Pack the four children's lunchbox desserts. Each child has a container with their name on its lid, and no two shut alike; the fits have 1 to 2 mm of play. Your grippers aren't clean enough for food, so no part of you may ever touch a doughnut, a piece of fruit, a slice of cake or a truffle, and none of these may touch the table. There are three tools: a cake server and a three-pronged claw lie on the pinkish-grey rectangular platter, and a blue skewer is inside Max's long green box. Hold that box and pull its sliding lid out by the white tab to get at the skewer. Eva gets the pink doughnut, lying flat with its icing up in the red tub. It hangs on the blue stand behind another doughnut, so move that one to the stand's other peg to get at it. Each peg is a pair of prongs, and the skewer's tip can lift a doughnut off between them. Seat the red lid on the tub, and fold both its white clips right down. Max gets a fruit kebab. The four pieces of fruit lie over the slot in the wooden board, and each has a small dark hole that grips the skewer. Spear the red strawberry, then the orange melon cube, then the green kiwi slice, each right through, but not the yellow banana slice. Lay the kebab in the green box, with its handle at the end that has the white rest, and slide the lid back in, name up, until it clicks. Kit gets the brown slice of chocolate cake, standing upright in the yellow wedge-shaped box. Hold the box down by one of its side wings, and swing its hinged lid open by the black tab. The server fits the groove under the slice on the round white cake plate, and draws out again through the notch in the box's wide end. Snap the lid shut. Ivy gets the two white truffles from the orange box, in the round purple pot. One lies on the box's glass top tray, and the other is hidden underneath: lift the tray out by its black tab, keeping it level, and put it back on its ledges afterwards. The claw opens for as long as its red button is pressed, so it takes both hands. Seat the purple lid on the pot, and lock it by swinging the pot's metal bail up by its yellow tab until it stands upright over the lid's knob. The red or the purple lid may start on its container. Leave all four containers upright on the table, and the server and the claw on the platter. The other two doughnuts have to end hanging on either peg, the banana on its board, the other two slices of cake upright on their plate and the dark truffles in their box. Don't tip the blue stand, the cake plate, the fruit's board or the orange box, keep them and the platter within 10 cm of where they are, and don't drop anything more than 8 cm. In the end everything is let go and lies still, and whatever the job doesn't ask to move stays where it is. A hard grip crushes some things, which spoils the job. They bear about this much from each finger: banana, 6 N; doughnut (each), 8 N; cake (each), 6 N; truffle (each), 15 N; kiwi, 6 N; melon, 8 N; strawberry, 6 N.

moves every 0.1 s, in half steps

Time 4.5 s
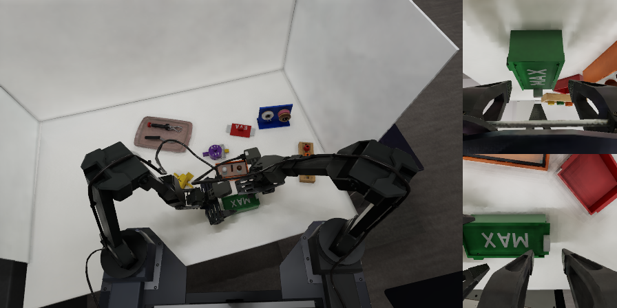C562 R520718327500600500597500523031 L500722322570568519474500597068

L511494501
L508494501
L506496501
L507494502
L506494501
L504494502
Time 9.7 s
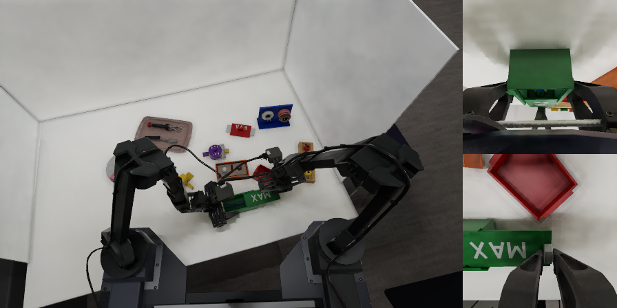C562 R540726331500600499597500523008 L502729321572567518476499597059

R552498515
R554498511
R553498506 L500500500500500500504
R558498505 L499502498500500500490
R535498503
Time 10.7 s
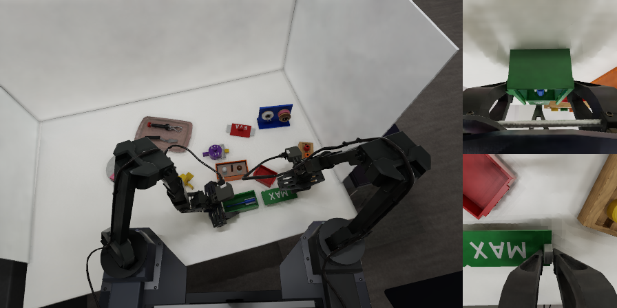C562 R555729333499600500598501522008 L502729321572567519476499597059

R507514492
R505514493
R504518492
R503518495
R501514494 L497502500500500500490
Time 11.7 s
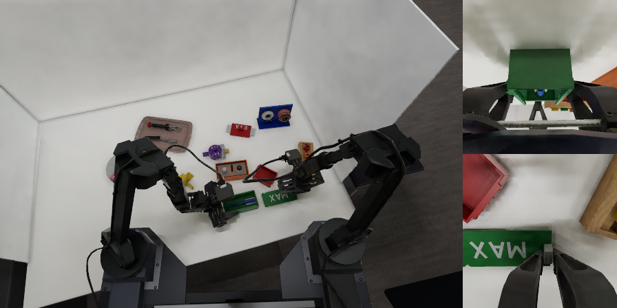C562 R556733333499600500598501522008 L502729321572567518476499597059

R502500496
R502500496
R502500496
hold
hold
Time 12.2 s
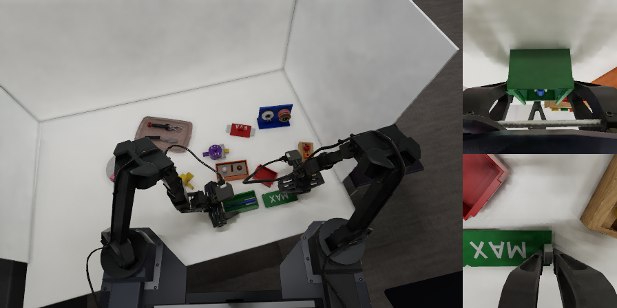C562 R556733332499600499597501523008 L502729321572567518476499597059

hold
hold
R498500501502500499514 L498500501500500500514
R498500504502500499513 L498500501500500500509
R497500502500500500509 L500498500500500500506
hold
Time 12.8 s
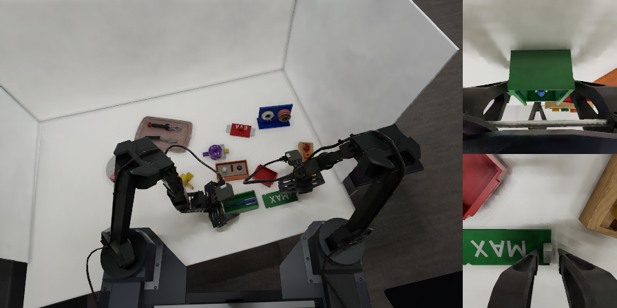C562 R556733332500600499597500522020 L502730321572567518476499597067

R494470499501496502500
R490440500501492502500
R488436502502492503500
R476440499504478505500 L496470501
R464442493505466506500 L489442499
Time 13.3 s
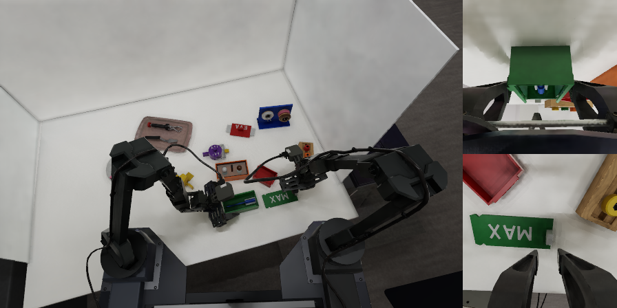C562 R555722332498600500595502531020 L502727321572567518476500597067

R458456492505462509500 L461448493503500498500
R458472498505462509500 L435468485503500495500
R464482500505472509500 L434486484
R460486501506468508500 L461492490
R454488500507462509500 L487496493
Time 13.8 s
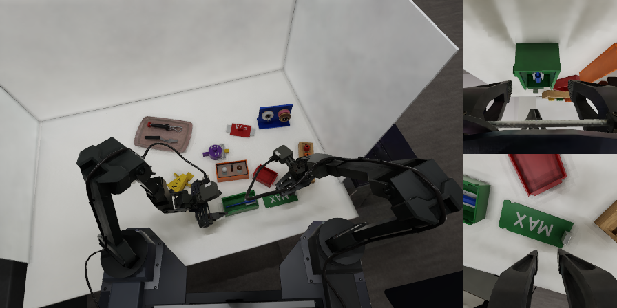C562 R548717329491600502583506556020 L492721320574565519475499597067

R452492497507456509500 L498498494
R450494499507458512500 L499500496
R450494501507458512500
R447494501507458512500
R447496501506458511500
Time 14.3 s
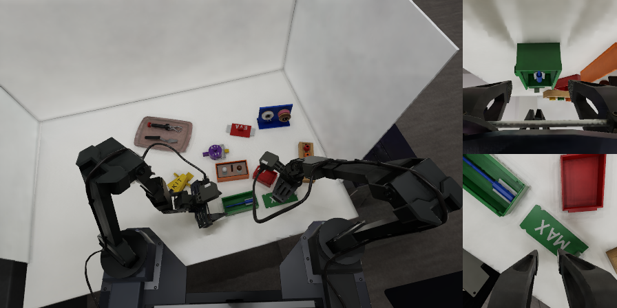C562 R540716328483599501558509581020 L492721319574565519476499597067

R447498501509458511500
R448498498507458512500
R446498499507458512500
R447498501506458511500
R446498499506458511500
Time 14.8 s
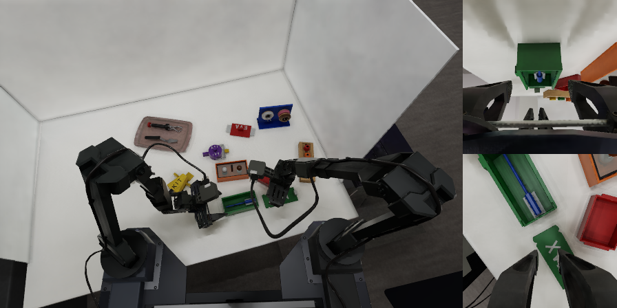C562 R532717326475597498526508596020 L492721319574565519476499597067

R446500499507458512500
R448502498506458511500
R448504498506460511500
R450508499506464511500
R460506498503474508500
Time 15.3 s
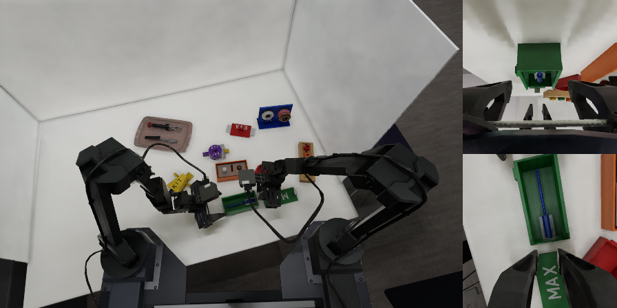C562 R524718325470595493494505600020 L492721319574565519476499597067

R469508499502482506500
R471510502502484506500
R474510503502486506500
R476510501504488505500
R476510501502490503500
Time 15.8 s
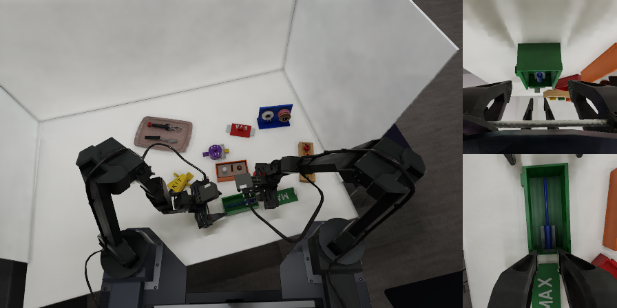C562 R521721325468594491483503598020 L492721319574565519476499597067

R477510500501488504500
R477508500501488504500
R481504502502494503500
R484500502
R487498503
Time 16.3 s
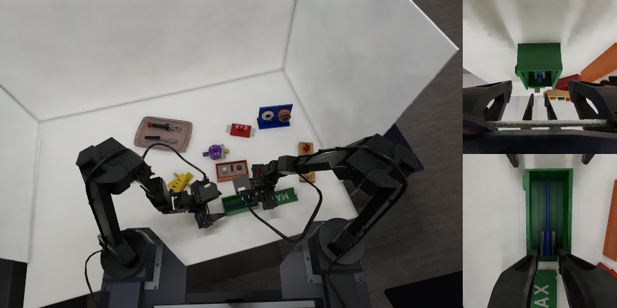C562 R519723325467594490478502597020 L492721319574565519476499597067

R488496502
R487496500
R489498499
R490498500
R494500502
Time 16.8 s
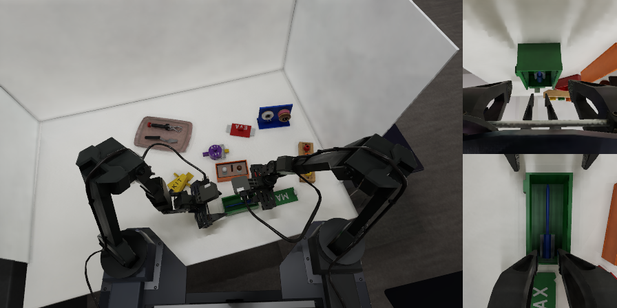C562 R518723325467594490477502597020 L492721319574565519476499597067

R497500502
hold
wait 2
R500512500
R498524501
R500528500
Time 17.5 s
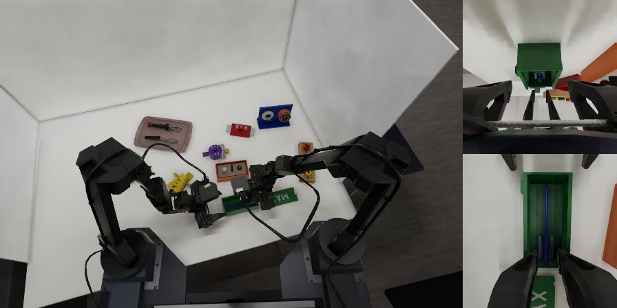C562 R517725325466594490477502597020 L492721319574565519476499597067

R500522500
R502518499
R502518499
R502518499
R502518499
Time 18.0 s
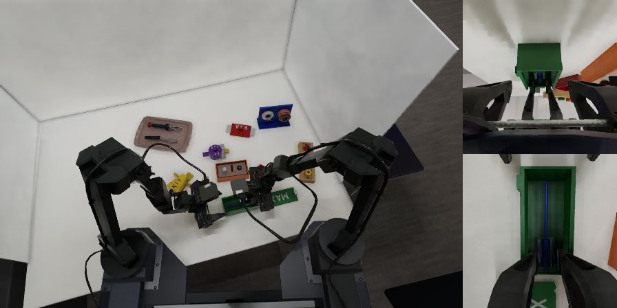C562 R517729325466594491477501597020 L492721319574565519476499597067

R502516499
R502510499
R502504499
hold
hold
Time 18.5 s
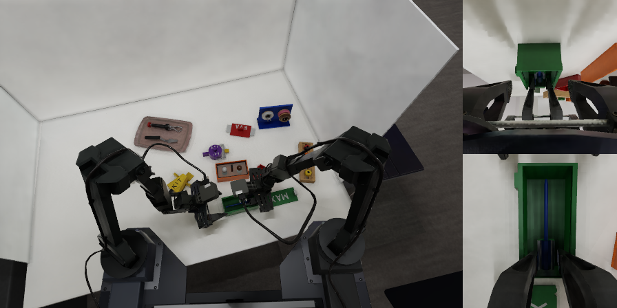C562 R517731325466594491477502597020 L492721319574565519476499597067

hold
hold
hold
hold
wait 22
R500500500500500500480
